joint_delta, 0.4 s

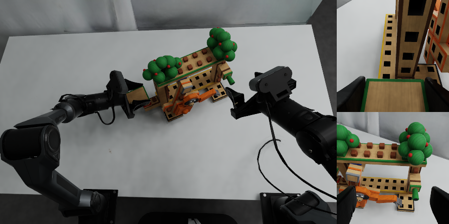R joints 28 57 -52 0 29 -1, 284 -144 329, 75 44 -50, 49 -87 -4, 81. L joints 6 106 -47 93 -55 -39, 368 156 115, 36 -80 -49, -91 -41 1, 63. Camera -2 -2 869, 37 8 -93, 2 -100 -8

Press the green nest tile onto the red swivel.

R500500500500500500499 L500510504494502517459
